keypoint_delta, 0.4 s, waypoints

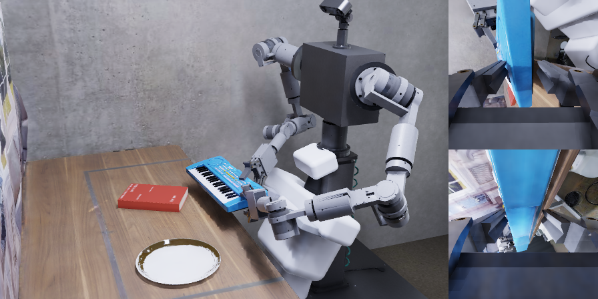R 81 777 1742, -50 34 -80, 37 92 16, 57. L 73 777 1591, -21 41 89, 21 91 -37, 50. Camera 878, 0 34 94, 100 0 0

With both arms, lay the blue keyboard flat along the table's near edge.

R499535499506509501495491499 L498535500498491504505510496
